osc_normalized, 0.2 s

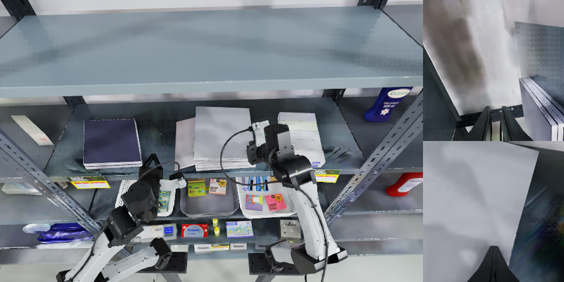R 280 -115 438, 78 32 -53, 38 -92 0, 0. L 198 205 464, 100 7 -1, -2 21 -98, 11. Camera -250 0 1093, 64 3 -77, 2 -100 -2

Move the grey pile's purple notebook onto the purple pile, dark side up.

[0.000, 0.000, 0.000, 0.000, 0.000, 0.000, 1.00, -0.063, -0.103, 0.001, -0.067, -0.058, -0.178, 0.62]
